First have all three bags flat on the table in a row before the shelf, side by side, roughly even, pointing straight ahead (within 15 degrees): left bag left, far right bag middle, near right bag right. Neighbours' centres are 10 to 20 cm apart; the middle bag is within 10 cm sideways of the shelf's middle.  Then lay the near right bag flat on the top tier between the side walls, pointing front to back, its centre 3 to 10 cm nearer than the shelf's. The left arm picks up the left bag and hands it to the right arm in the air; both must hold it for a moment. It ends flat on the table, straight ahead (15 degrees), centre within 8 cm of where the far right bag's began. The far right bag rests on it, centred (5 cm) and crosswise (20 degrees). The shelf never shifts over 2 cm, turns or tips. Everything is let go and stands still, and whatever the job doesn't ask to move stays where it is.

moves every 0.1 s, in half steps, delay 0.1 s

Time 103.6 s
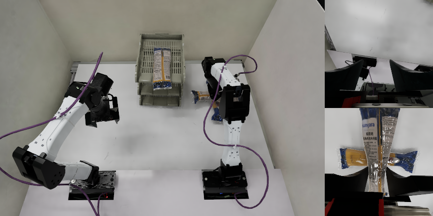C559 R579723404552586501504498400052 L442689343495597524598500519085

R498528502
R500524500496502500534
R500522498496502500534
R500522498496502500531
R496524497
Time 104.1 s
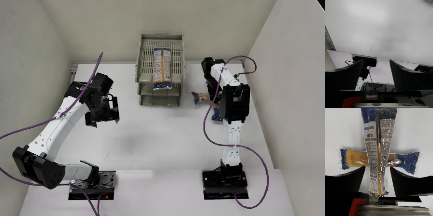C559 R579724404553585502504500400085 L442689343495597524598500519085

R492524497495502505500
R492524497495502505500
R492524497497502504500
R492498497497502504500
R492474497495502505500
R492444487495500505500
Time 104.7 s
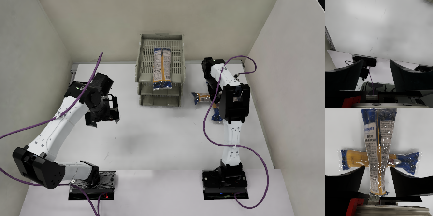C559 R579721405553585502503501400085 L442689343495597524598500519085

R493422473495500505500
R495418428491500505500
R497406394493500505500
R497400390
R494410398
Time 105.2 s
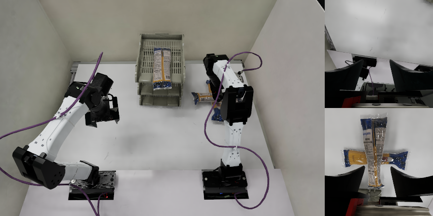C559 R581710396553585500503498400085 L442689343495597524598500519085

R490446437
R489488459492500503500
R489510473490498503500
R489512477490498503500
R489512479490498503500
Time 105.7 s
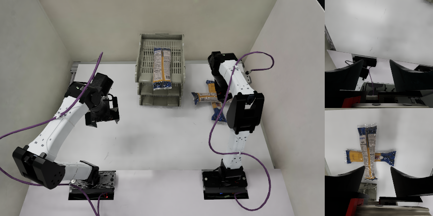C559 R581702390553585502502501400085 L442689343495597524598500519085

R490508481492498503500
R490508483492498503500
R490506487494498503500
R491500493
R494498497
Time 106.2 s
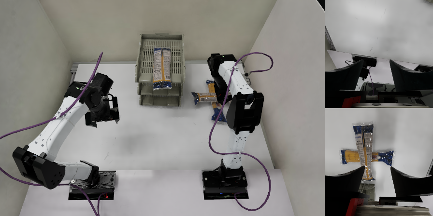C559 R580703388552585499502498400085 L442689343495597524598500519085

R496498498
hold
R500496500
R500496502
R500496502
R500496502
R500496502
R500496502
R500496502
R502496502
R500496502
R500496502
R502496502
R500496502
R500496502
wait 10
